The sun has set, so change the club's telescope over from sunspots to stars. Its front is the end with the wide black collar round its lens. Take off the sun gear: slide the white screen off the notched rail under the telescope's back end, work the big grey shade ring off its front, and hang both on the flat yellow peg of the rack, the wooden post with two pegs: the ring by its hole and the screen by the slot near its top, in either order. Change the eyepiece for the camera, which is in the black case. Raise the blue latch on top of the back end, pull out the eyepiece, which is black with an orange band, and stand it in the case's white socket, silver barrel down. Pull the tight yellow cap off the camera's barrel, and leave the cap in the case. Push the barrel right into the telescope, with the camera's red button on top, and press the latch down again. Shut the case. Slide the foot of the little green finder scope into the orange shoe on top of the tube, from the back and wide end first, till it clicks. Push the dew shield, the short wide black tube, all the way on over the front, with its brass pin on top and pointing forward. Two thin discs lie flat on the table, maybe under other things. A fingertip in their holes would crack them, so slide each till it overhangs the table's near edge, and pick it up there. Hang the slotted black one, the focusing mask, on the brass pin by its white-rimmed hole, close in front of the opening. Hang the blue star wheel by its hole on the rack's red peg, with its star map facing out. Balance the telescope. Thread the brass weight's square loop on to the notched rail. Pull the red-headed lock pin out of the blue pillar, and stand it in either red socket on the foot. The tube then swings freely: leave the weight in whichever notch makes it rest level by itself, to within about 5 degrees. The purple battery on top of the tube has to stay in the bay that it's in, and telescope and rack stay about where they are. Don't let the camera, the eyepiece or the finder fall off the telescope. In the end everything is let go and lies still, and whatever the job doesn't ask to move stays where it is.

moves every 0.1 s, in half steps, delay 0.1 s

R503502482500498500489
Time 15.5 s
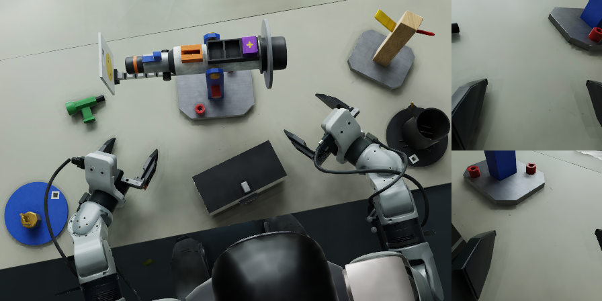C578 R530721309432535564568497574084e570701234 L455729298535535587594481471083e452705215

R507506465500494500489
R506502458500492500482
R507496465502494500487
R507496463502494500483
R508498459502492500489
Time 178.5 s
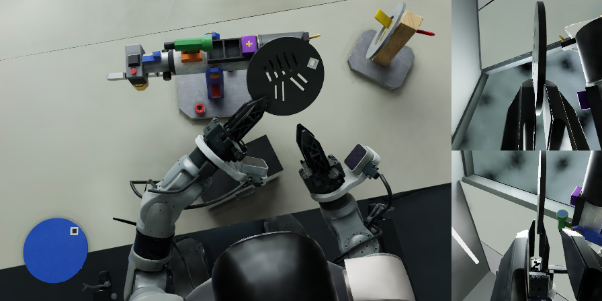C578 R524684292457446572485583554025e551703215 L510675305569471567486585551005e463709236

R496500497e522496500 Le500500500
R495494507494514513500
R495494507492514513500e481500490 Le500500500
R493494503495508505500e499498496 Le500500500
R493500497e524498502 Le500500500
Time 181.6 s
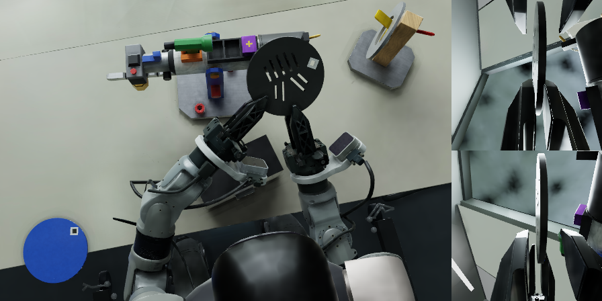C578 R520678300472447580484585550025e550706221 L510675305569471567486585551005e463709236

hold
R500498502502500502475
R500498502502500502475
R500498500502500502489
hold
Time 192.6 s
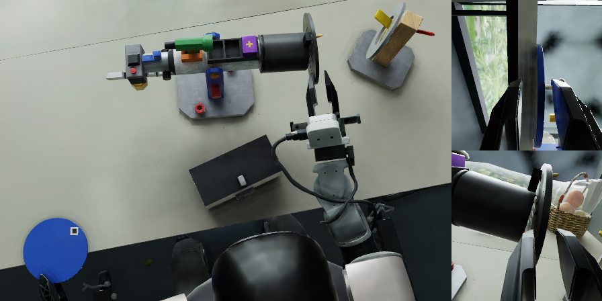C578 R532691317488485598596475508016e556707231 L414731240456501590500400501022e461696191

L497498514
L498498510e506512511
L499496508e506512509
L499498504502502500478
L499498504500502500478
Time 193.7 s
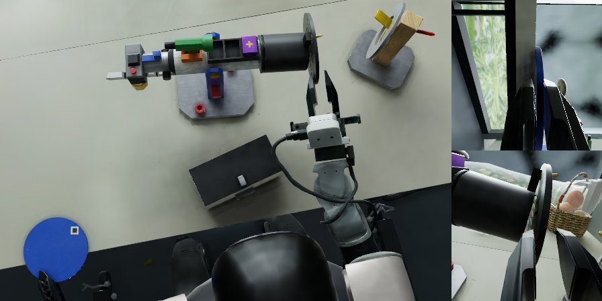C578 R533691317488485598596475508016e556707231 L413730242457501590500400501005e462697191

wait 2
L501480496
L501460492
L520446514497504507496
L537440541495510517496
R502502490 L569446578485516526496e579516502
R504504478 L590454598476520530496e587522514
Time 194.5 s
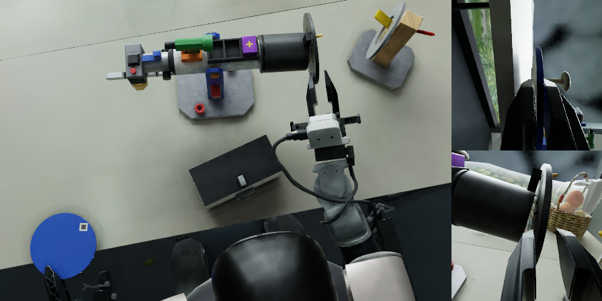C578 R533691317488486598596475508016e557707230 L421723247461505592505400508005e469696188

R501498482e503496482 L564468569480514523496e555510510
R496492491e501498494 L524474533491510517496e509494494
R498496479 L542472547496508509496
R498498479e504494480 L541476542501506504496e520498502
R497494485e502496488 L529476532503504505496e509494496
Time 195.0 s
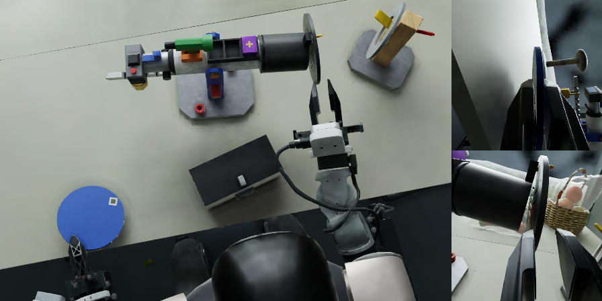C578 R534693313489487598597475508016e557706227 L433718259467511594517403518005e478697189

R494490497e500500500 L506490509e490490488
R496494497e500500500 L505492507e490490490
R500498480 L543472543504506503496
R500498480e504494478 L543470543504506503496e516502503
R498496487e502496488 L529478528503506505496e505496497
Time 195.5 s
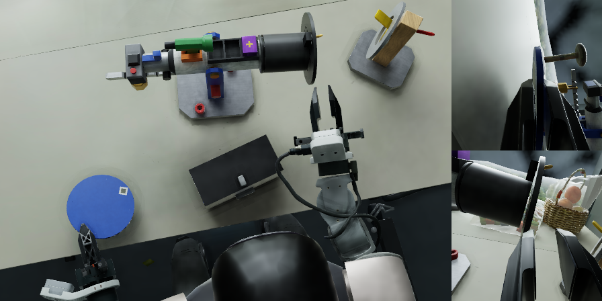C578 R534693311488486598596475508016e558705225 L436717262468512594518403518005e480696188

R496494497e500500500 L509494508e488492490
R496496497e500500500 L506498503e486490489
R496496477500496512500 L537470541513502498496
R496496477500496512500e500492476 L535470541513502498496e512508510
R497494485502496511500e499496486 L525476529508502501496e500502502
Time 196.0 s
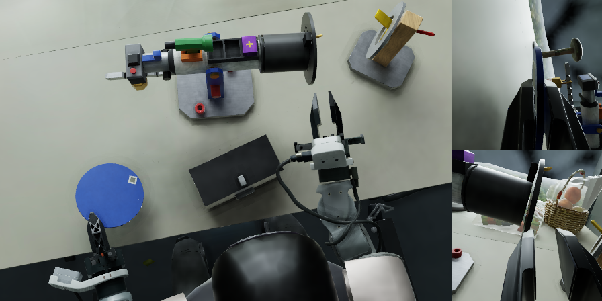C578 R534692308488486598597477508016e558704222 L440713267470509595519403515005e480696188

R496494499503498505500e498500500 L507494505e484492489
R496498479499494516500 L539472542510502500496
R496502479497494514500e500490478 L537472541512502500496e508512514
R497496485500496512500e501494486 L527478527508504501496e497504504
R496494497e498500500 L509494506e481494490
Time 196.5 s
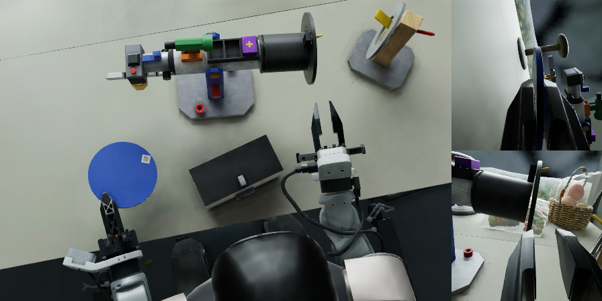C578 R534692305487485598598483511016e559703218 L446709274470503595520402509005e482698190

R489488496499490528500 L539468540517506497496
R490488498497490526500e494502499 L539468540517506497496e501516516
R492492499499494518500e496500499 L530478526511504498496e493508507
R498498500499498506500e500500500 L511496504e481496492
R491490496499490528500 L539468540517506497496
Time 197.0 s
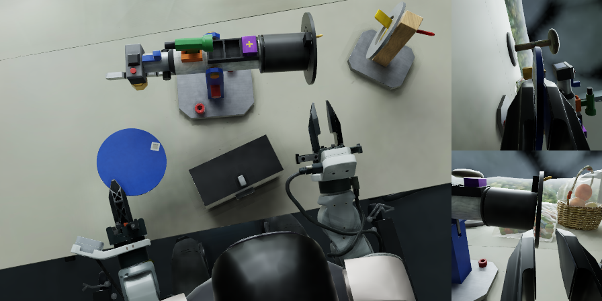C578 R532690305484483597599495515016e558703218 L450705278472498596520402503005e480700192

R491490496499490528500e494502499 L539468540517506497496e498520524
R487480495498484544500 L565440553527518497496
R491486496498488530500e494502499 L547458529518516499496e487512514
R487480495497482546500 L567430545531524500496
R491486496498488532506e496502499 L547454529520516500496e486514522
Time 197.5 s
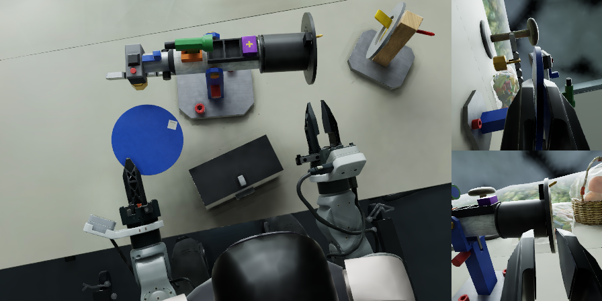C578 R529687304479480596595520525016e556703217 L459696287481483597517402487005e478704198

R489480496498482544506 L571430536527526497496
R483474493498478553500 L588412539531536496496
R487480495498482542500e494502501 L574426530527530497496e482520539
R487478494499480547500 L585438536521530496496
R489486496500486531500e498502502 L558464525511518496496e491514537
